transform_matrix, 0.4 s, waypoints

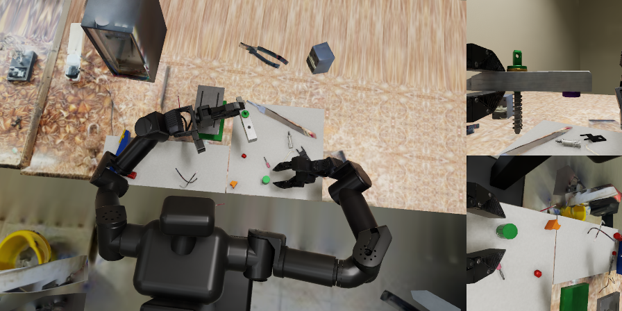R 309 -276 76, -6 68 -73, 100 10 1, 46. L 520 -108 204, 39 -92 -5, 0 6 -100, 26. Camera -20 -146 1445, 28 3 -96, 13 -99 0
right matrix: -0.077 0.995 -0.062 0.309 0.723 0.098 0.683 -0.276 0.686 0.008 -0.727 0.076; gripper: 0.046
left matrix: -0.920 0.002 0.392 0.520 -0.392 0.057 -0.918 -0.108 -0.025 -0.998 -0.052 0.204; gripper: 0.026

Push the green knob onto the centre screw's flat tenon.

right matrix: -0.067 0.996 -0.056 0.303 0.717 0.087 0.691 -0.246 0.693 0.006 -0.720 0.043; gripper: 0.044
left matrix: -0.920 0.003 0.392 0.520 -0.392 0.057 -0.918 -0.108 -0.025 -0.998 -0.051 0.204; gripper: 0.000
